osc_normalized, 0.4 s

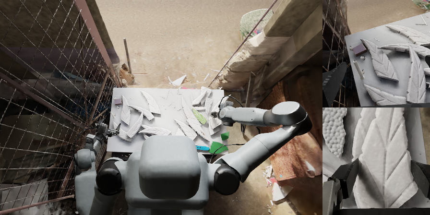R 391 -344 30, 20 -4 -98, -21 -98 0, 68. L 298 323 216, 78 -24 -58, -28 -96 2, 100. Camera 6 13 1389, 31 2 -95, 3 -100 -1

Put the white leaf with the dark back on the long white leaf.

[-0.002, 0.003, 0.001, 0.002, 0.012, -0.003, -0.59, 0.000, 0.000, 0.000, 0.000, 0.000, 0.000, -1.00]
